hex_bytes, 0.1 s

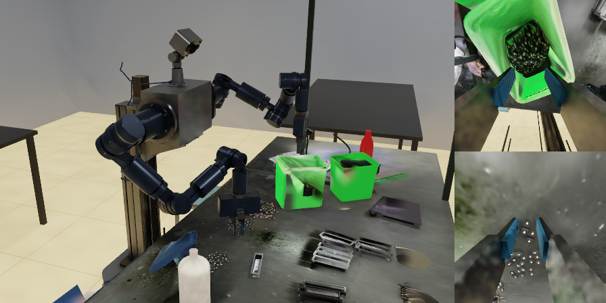R 44 894 1519, -1 100 1, -97 -1 -22, 24. L 318 649 1811, 1 100 -1, -28 -1 -96, 41. Base. Camera 911, 0 34 94, 100 0 0

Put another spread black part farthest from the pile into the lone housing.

7FF7EF80780C803802BD280080080080080080090D800800800
